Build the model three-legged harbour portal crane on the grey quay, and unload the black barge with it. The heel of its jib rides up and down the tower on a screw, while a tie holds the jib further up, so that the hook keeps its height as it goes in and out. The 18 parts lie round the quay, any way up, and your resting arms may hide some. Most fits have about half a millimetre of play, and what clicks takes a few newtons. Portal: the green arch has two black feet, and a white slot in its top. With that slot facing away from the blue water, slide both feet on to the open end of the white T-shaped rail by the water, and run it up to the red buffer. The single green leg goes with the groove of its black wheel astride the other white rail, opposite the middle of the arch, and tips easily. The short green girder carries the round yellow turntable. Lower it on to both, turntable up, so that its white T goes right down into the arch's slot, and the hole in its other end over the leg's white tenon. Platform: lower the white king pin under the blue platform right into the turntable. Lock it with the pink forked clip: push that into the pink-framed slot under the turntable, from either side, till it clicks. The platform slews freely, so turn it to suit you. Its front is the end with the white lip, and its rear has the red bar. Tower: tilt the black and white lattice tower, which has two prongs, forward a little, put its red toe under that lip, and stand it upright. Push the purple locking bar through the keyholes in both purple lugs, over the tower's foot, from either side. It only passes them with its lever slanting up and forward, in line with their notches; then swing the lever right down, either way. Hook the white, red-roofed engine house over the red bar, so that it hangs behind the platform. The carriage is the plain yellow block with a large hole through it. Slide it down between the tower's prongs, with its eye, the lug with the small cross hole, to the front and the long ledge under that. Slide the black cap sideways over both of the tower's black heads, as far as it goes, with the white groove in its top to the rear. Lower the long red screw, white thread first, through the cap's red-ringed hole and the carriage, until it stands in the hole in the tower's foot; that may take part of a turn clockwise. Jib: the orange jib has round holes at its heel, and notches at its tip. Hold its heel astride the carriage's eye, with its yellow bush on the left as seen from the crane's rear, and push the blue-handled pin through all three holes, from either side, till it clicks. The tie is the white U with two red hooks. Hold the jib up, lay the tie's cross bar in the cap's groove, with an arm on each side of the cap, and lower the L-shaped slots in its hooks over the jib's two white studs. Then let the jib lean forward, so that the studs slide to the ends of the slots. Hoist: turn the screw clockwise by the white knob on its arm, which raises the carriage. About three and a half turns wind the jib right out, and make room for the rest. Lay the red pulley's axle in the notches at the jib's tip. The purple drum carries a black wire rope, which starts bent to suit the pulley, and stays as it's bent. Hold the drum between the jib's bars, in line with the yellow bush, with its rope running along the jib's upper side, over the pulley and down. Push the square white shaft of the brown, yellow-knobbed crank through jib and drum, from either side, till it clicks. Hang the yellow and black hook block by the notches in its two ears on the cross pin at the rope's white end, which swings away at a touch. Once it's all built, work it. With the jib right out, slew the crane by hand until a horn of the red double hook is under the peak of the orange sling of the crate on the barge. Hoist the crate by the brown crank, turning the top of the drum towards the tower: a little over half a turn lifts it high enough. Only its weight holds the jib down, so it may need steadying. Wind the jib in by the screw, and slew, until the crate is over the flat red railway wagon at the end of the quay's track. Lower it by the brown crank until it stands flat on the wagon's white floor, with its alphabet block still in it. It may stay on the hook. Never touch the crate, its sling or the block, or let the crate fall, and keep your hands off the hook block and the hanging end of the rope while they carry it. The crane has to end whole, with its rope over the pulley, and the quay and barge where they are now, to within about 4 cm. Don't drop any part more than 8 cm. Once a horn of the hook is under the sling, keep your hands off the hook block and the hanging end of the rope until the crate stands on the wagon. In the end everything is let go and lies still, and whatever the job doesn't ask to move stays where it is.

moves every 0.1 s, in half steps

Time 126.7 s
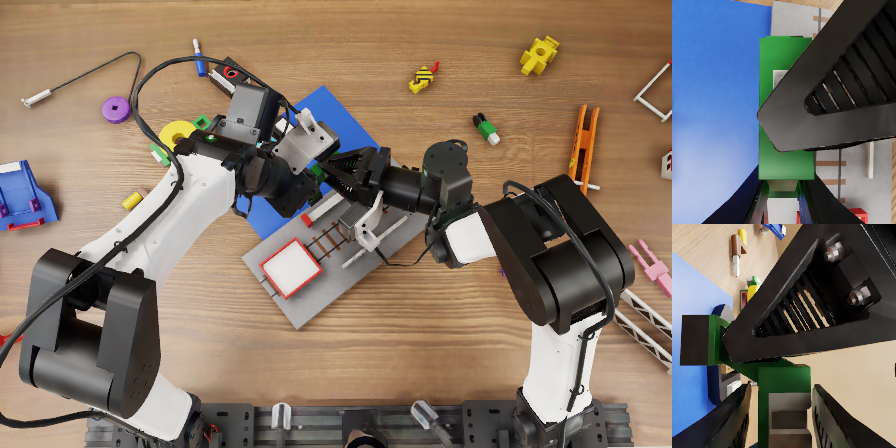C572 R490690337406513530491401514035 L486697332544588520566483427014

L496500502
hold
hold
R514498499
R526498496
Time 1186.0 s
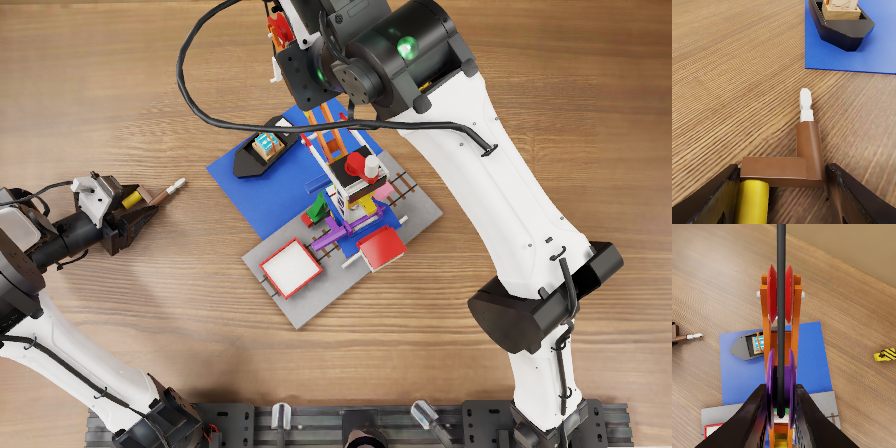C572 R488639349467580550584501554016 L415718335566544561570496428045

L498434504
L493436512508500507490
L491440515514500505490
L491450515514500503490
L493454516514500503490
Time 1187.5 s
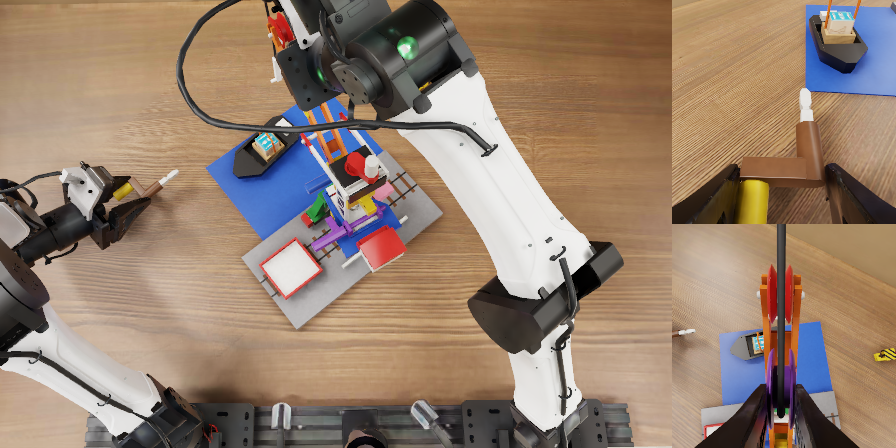C572 R488639349467580550584501554016 L414710336565544563570499428045

hold
L527474512491502489490
L557448522483506479490
L580426530476508470490
L588420530474508468490
L587422522468506466490
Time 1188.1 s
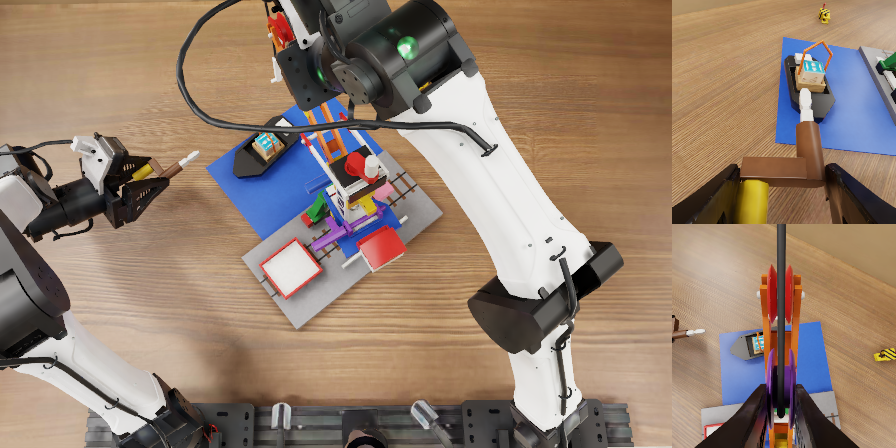C572 R488639349467580550584501554016 L427698341574541553564480426045

L587424516464506465490
L589424510464506467490
L590422506464506471490
L590420496462508471490
L591420492460508473490
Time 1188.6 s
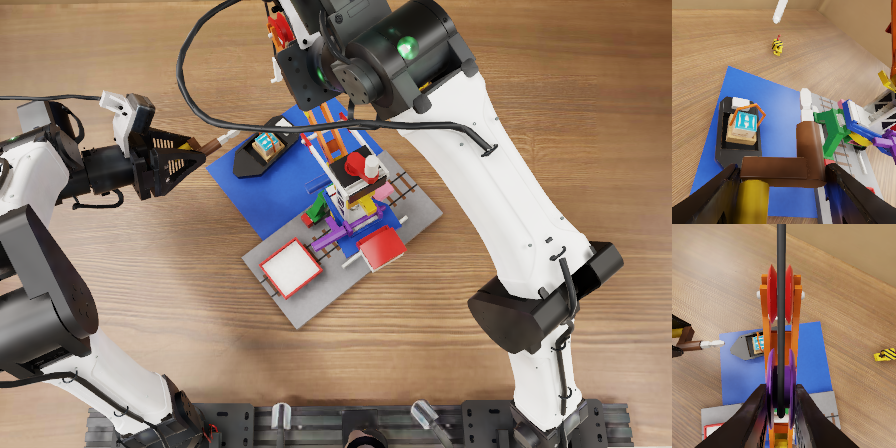C572 R488639349467580550584501554016 L446682342585536538552451430045

L589422486462508475490
L589422482460508477490
L588422474458510477490
L586422470457510479490
L555452482471506486490
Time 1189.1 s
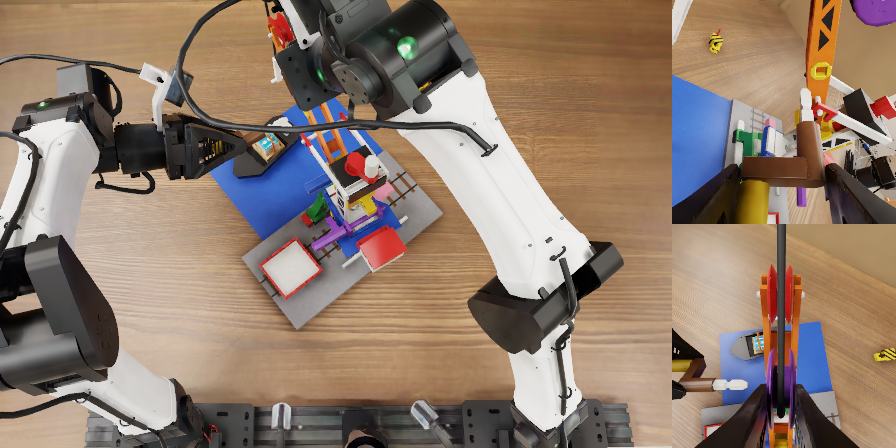C572 R488639349467580550584501554016 L465665337592531522539428442045

L526476494484502493490
L506498500490498495490
L502504502494498498490
L502506500
L502506500
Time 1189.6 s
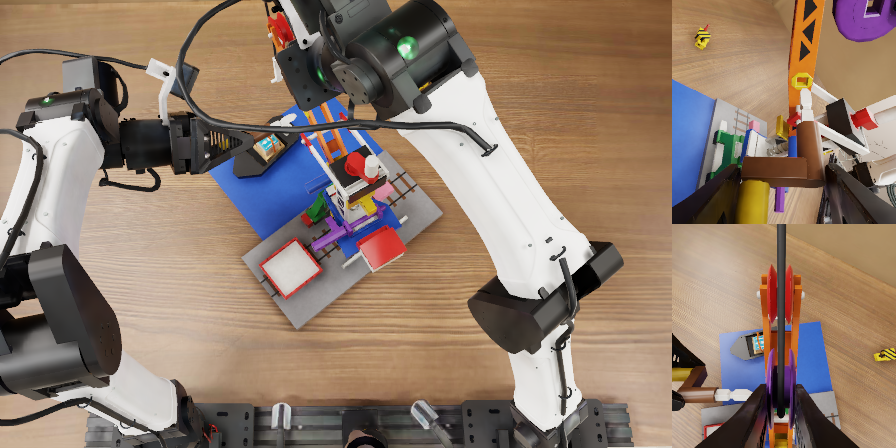C572 R488639349467580550584501554016 L466663336593530521537424447045

L502506500
L502506498
L502506498
L502506496
L502506496
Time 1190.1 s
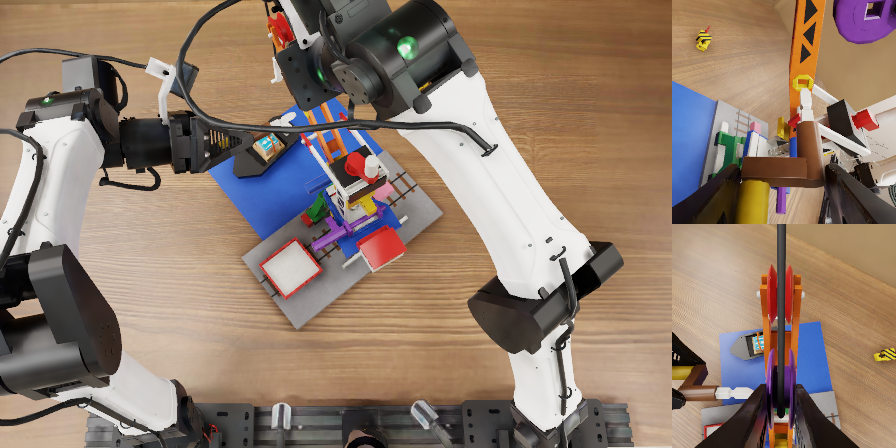C572 R488639349467580550584501554016 L466663336593530521537424447045

L502506496
L502504498
hold
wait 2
R498506494
R499512488502500502490
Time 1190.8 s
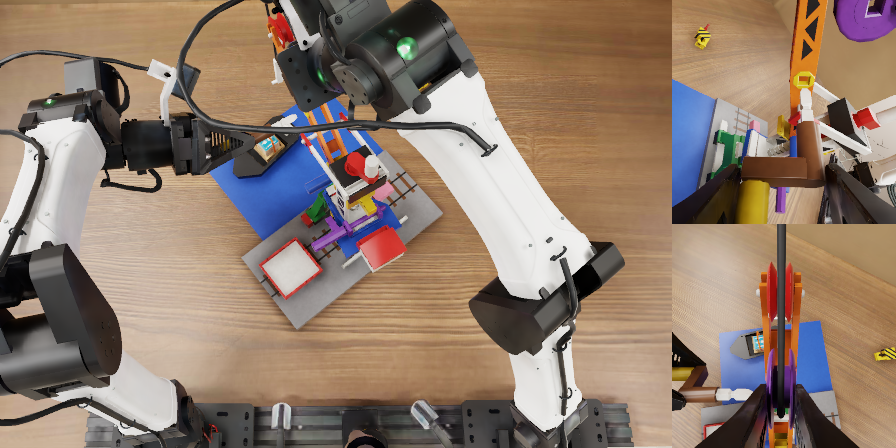C572 R488640349467580550584501554016 L467664336593530521537424447045

R499512488
R501508484
R499506486
R499508486502498502490
R499512486
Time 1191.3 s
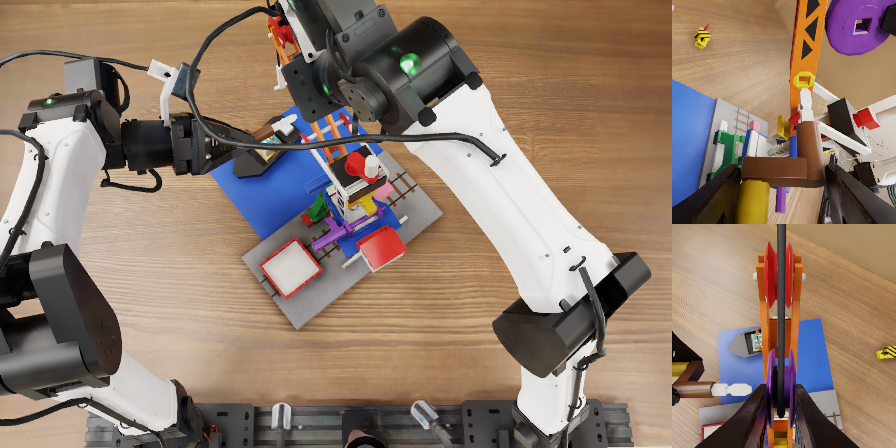C572 R490642347467579551584501554016 L467664336593530521537424447045

R499512484
R497510484500498502490
R497506490
R495502492
R492500493
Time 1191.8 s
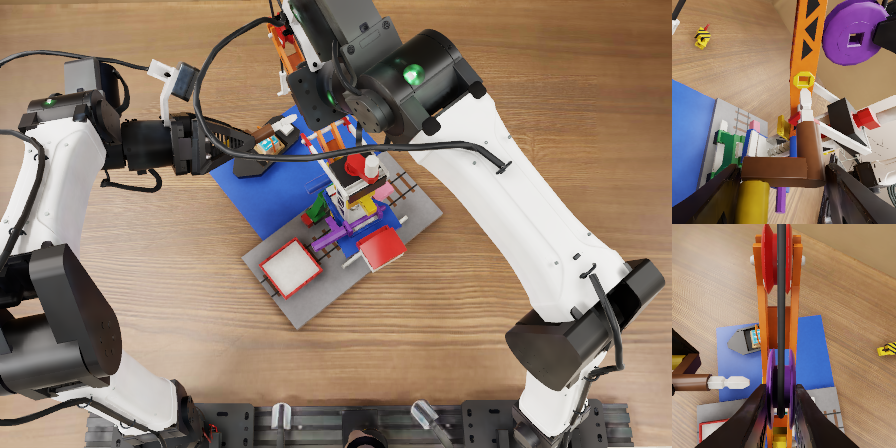C572 R490644346467579551584501554016 L467664336593530521537424447045

R492500493
R494500496
R494500496
R494498494
R494498496
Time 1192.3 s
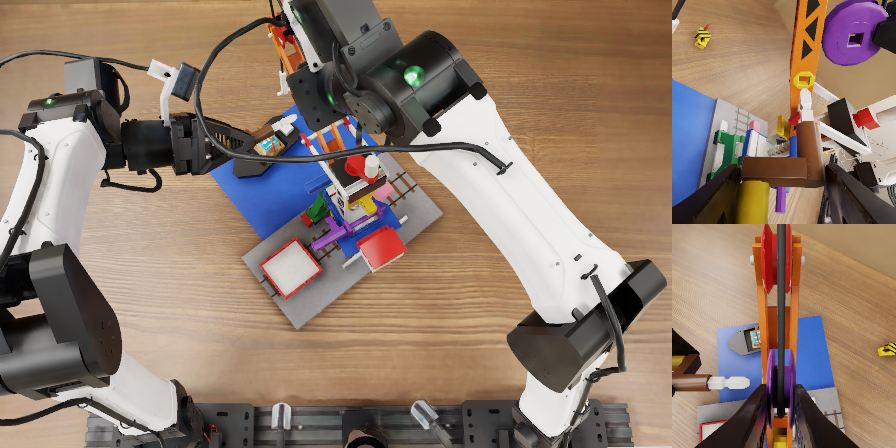C572 R490644346467579551585501553016 L467664336593530521537424447045

R494498496
R496500498
R496502498
hold
hold
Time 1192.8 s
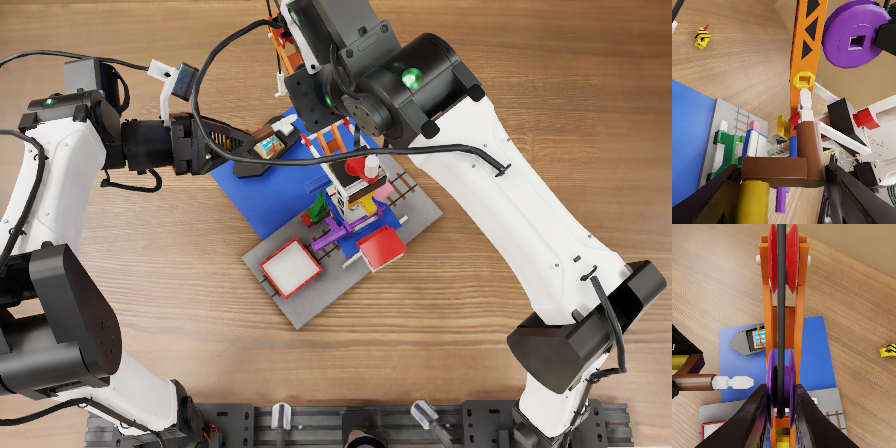C572 R490644346466579551584501554016 L467664336593530521537424447045

hold
hold
hold
R502498500502500500490
R502496502504502500490
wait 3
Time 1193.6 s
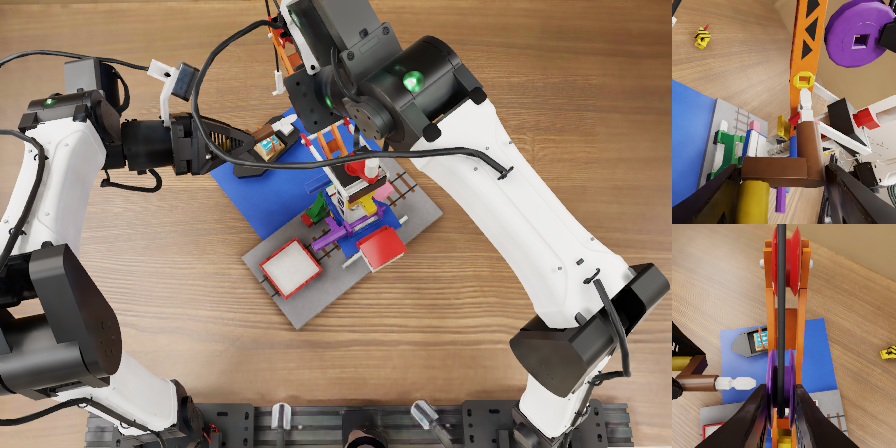C572 R489644345465578552584501554016 L467664336593530521537424447045

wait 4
R504506500
R504512500504500500490
R504514498
R504514498502500500490
R504514498
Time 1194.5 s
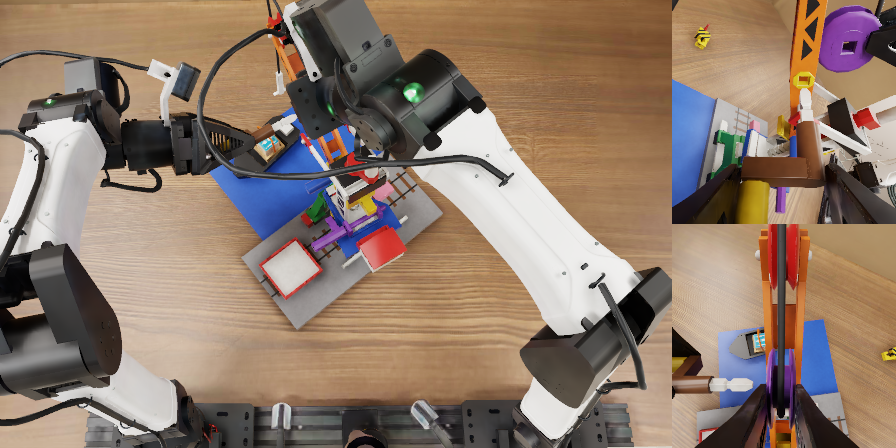C572 R490646345465576554584501554016 L467664336593530521537424447045

R504516498502500502490
R502518498
R502518496502500502490
R502516498
R504516496
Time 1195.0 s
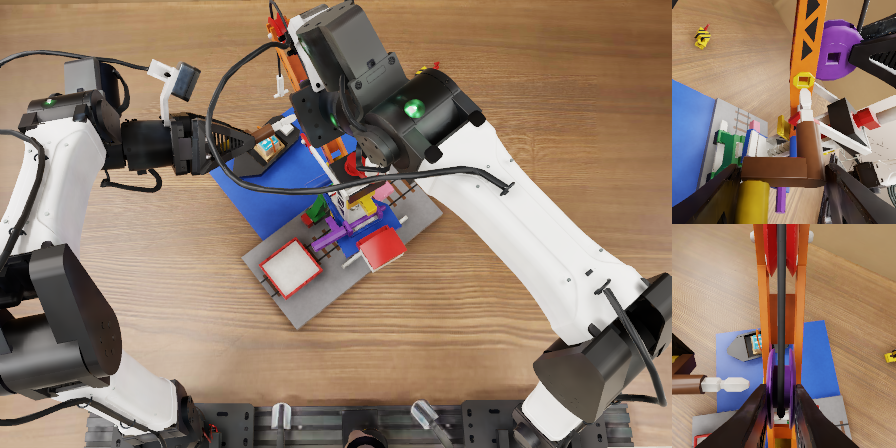C572 R490649345464575556585501553016 L467664336593530521537424447045

R502514498502500502490
R502516498
R502512496
R502506498
hold
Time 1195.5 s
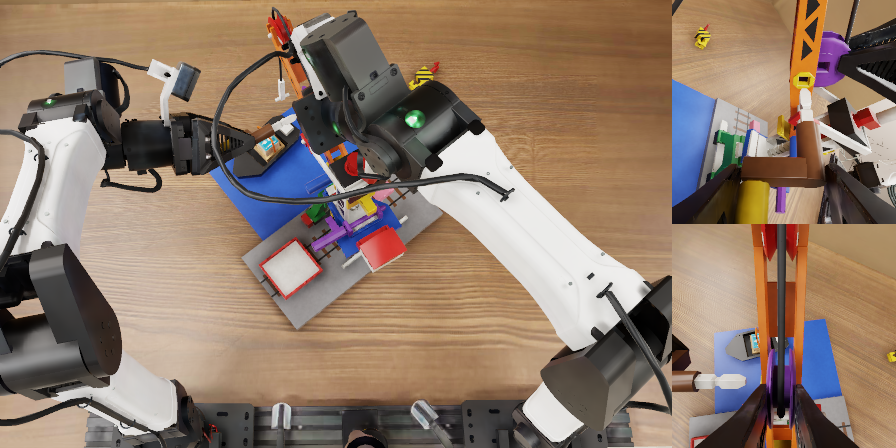C572 R490652345463574556585502553016 L467664336593530521537424447045

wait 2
R500504502504500502490
R500508502
R502514498504500502490
R500516500506500500490
R500518500506500500490
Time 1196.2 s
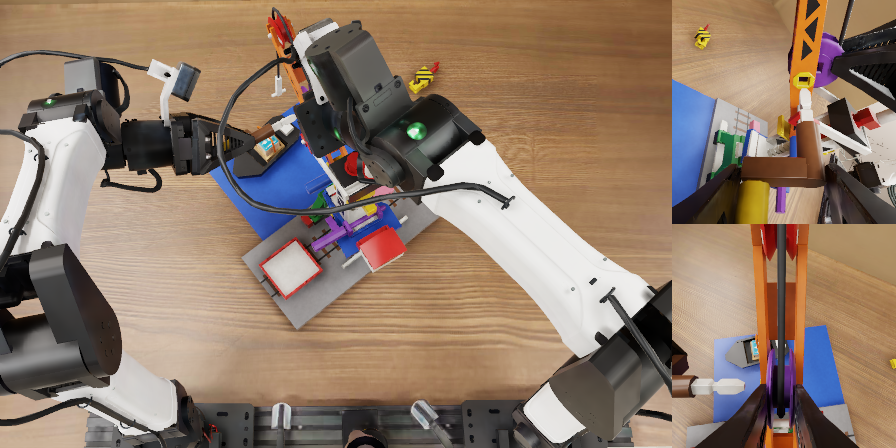C572 R490653345461570559585502553016 L467664336593530521537424447045

R500518500506500500490
R500518498
R500516498504500500490
R500510498
R502506498
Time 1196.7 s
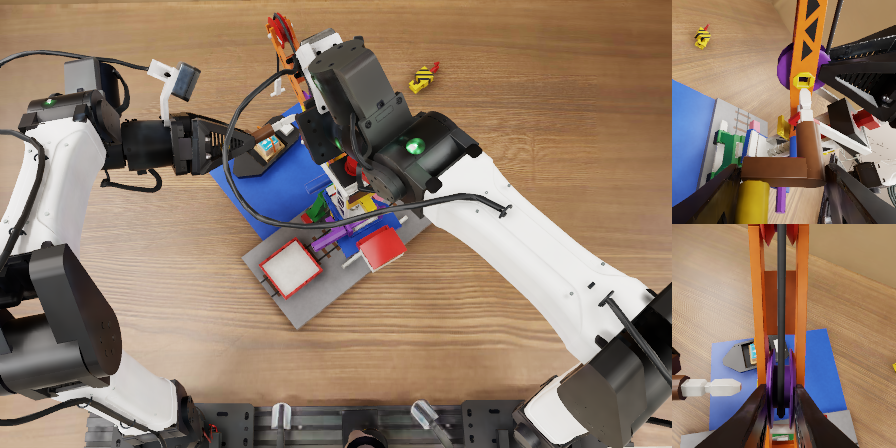C572 R490656345460568562585502553016 L467664336593530521537424447045

hold
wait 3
R498504500
R498504500502500498490
hold
hold
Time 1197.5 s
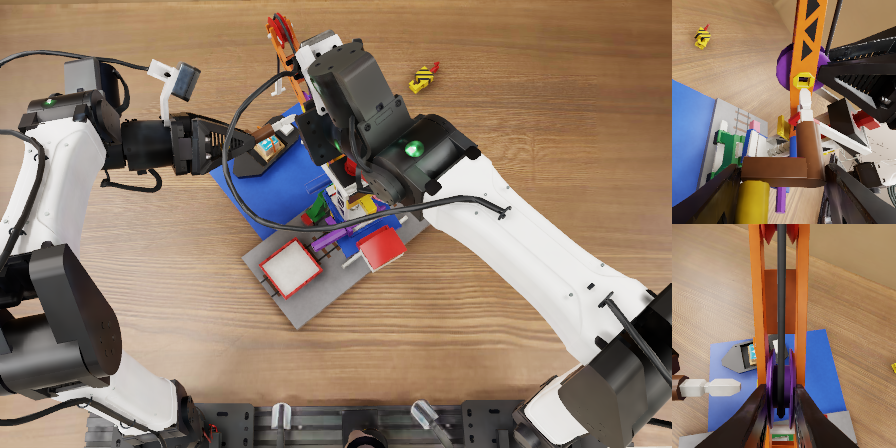C572 R490656345461567562585501553016 L467664336593530521537424447045

hold
hold
L504500502
L508500505502502500490
L510502507
L510502507502500500490
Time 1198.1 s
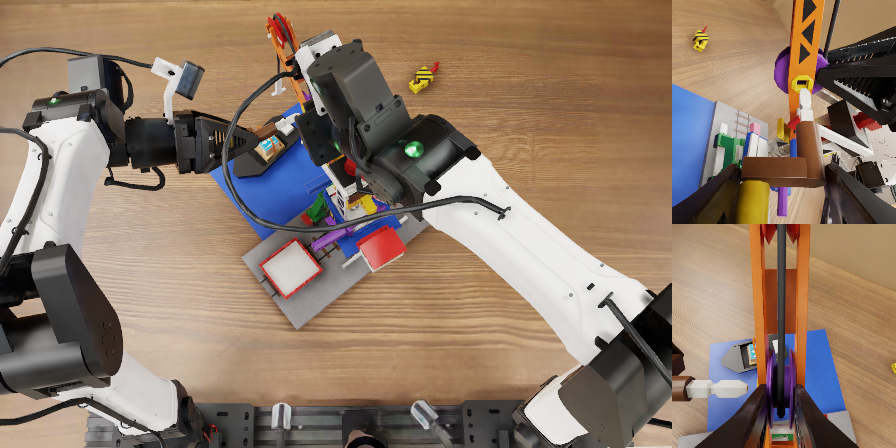C572 R490656345461567563585501553016 L468663337593530521536425444045

L506502506
L504502498
L500500498
hold
hold
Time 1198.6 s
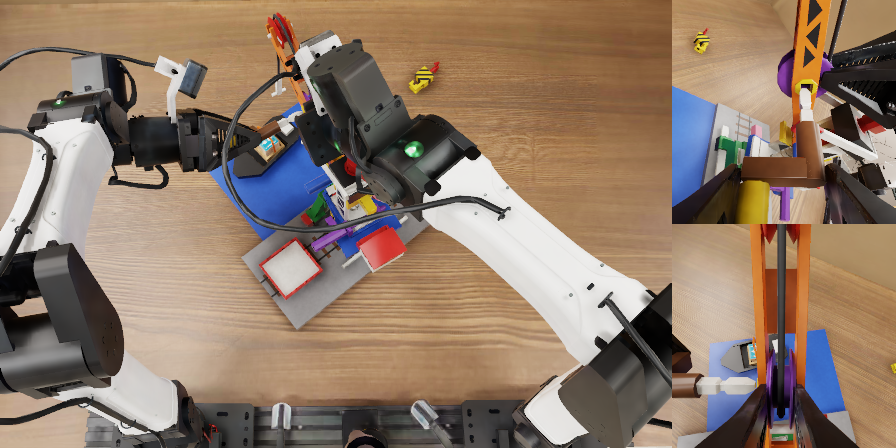C572 R490656345461567563585500553016 L468664338593530521536425445045

hold
hold
L498498498
L494496496500498498490
L494496496
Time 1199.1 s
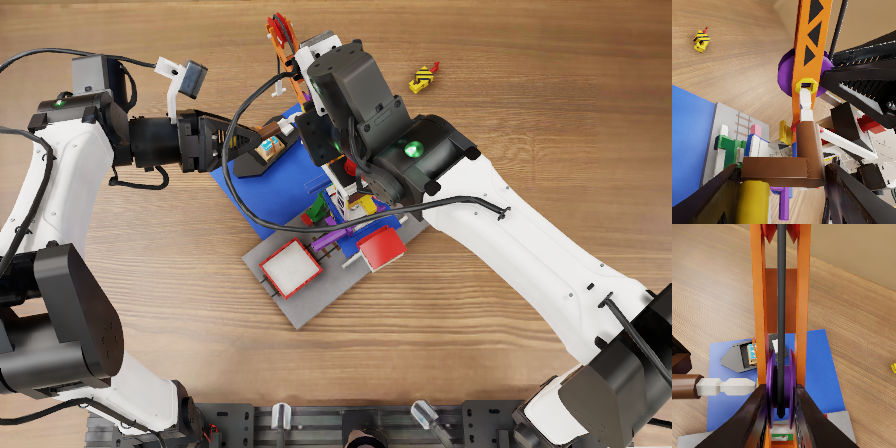C572 R490656345461567563585500553016 L469664337593530521536424446045

L496496498
L498494500
L496494500
L496492500
L496492500
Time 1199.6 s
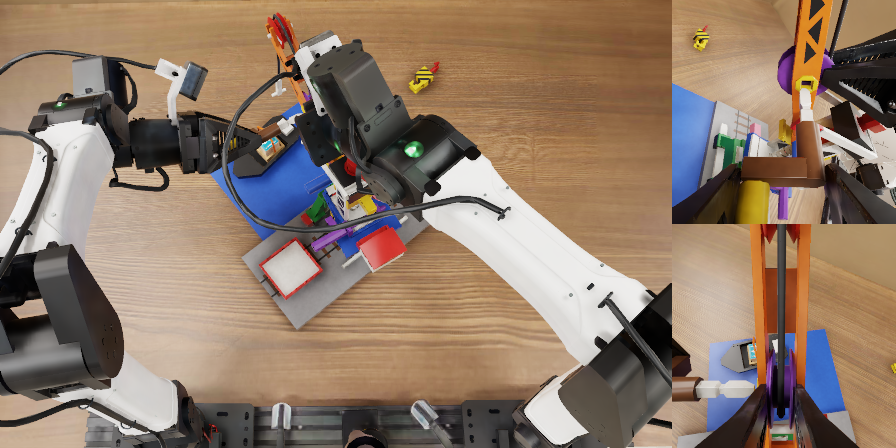C572 R490656345461567563585500553016 L469664337593530521536424446045

L498494500
L498496500
hold
hold
hold
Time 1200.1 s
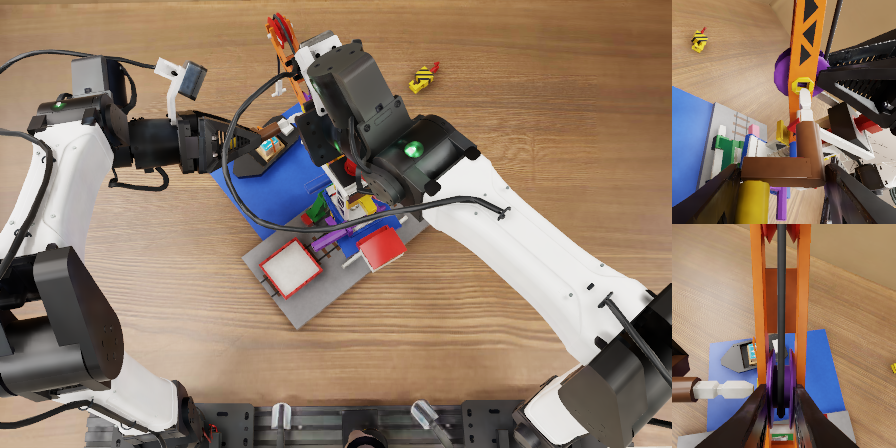C572 R490656345461567562585500553016 L468664337593529521536424446045

hold
hold
hold
hold
L500498502
L498498502
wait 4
L504498502502502500490
L508498503
L508498505
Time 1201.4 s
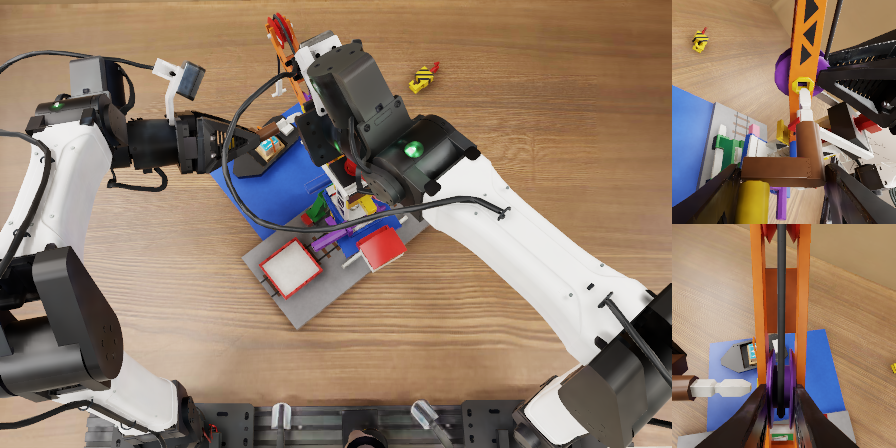C572 R490656345461567562585500553016 L468664337593529521536424446045

L508498505
L508498505
L508500505
L510500505
L510500503500502500490
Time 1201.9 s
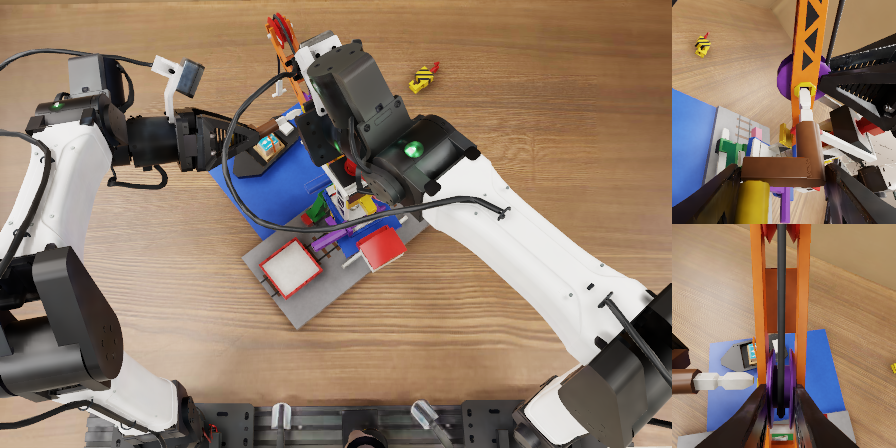C572 R490656345461567562585500553016 L468664338593529522536425444045

L512502501
L514502501
L514502501
L514502501
L512502501
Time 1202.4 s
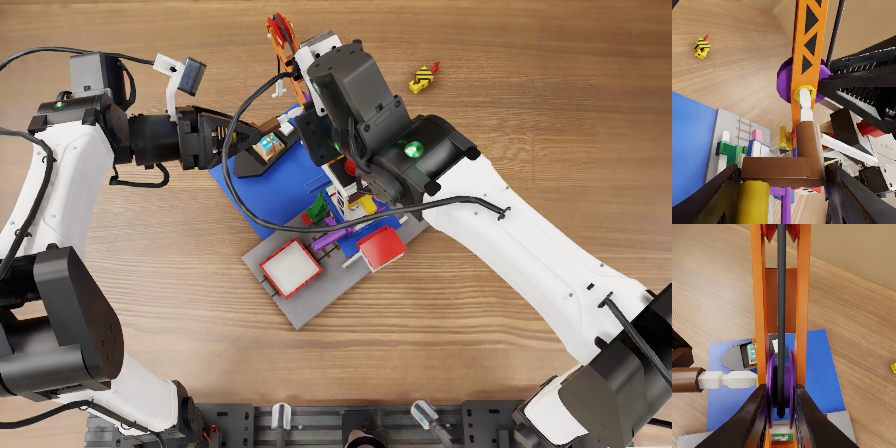C572 R490656345461567562585500553016 L469663339593529522536426444045

L512504499
L512504499
L512504499
L512504499
L510504497
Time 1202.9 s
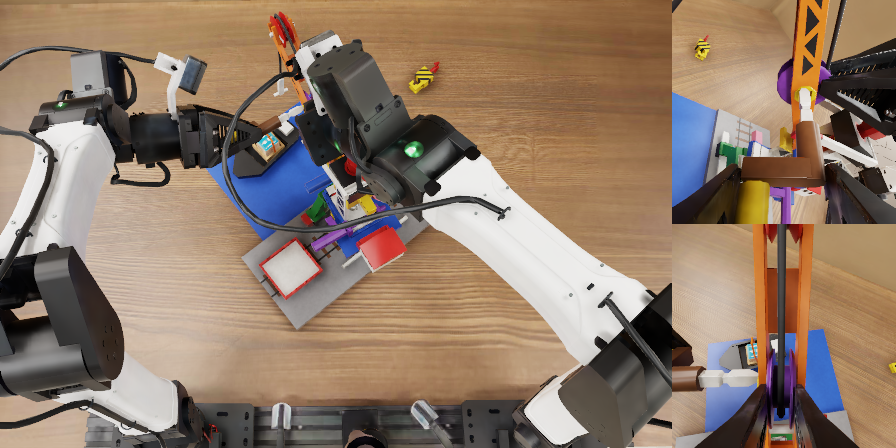C572 R490656345461567563585500552016 L469663339593528522536425444045

L510504497
L508504497
L506502498
R496500498 L504502498
L496500502
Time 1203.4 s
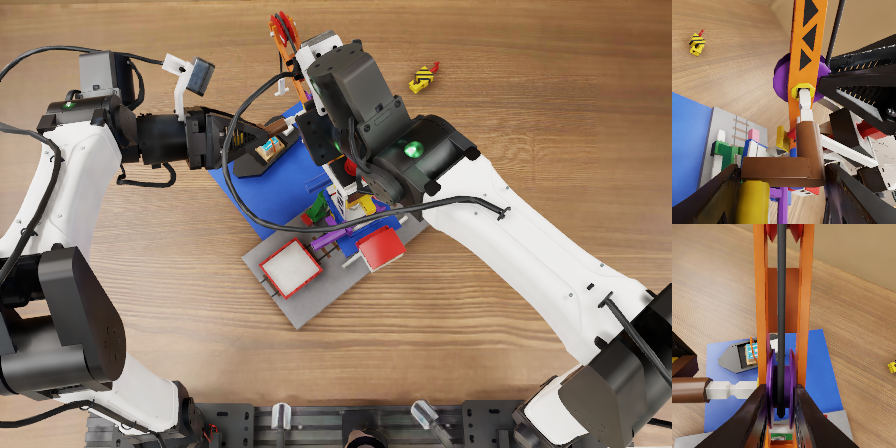C572 R490656345462567563585500552016 L471664338594529521535425444045

L494500502
L494498502
L494500502
L496500502
L496500502
hold
L502500504500502500490
L506500506
L507500511
L509500515
L507500515
L507500511
L505500508
L505500508
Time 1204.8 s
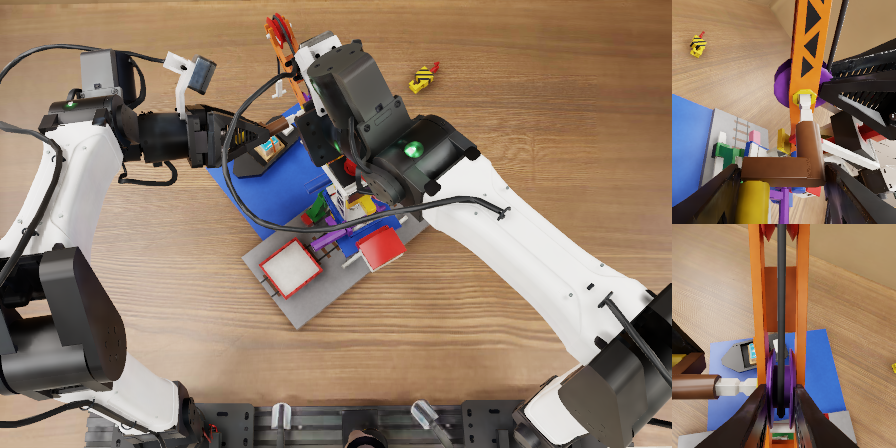C572 R490656345460568562585501553016 L471664339593529521536425444045

L505500508
L505500508
L503500508
L503500508
L501500508
